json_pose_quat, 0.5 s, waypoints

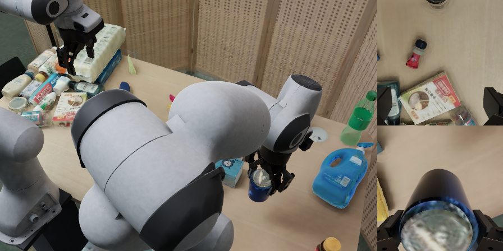R 264 -364 192, -18 8 -98, -41 -91 0, 61. L 329 258 310, 1 1 -100, -100 -2 -1, 85. Camera -305 -441 1023, 59 31 -75, 47 -89 0
{"right": {"position": [0.264, -0.364, 0.192], "rotation": [0.022, -0.973, 0.208, 0.098], "gripper": 0.061}, "left": {"position": [0.329, 0.258, 0.310], "rotation": [0.007, -0.715, 0.699, 0.001], "gripper": 0.085}}

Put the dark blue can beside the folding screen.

{"right": {"position": [0.236, -0.404, 0.094], "rotation": [0.022, -0.967, 0.235, 0.099], "gripper": 0.021}}
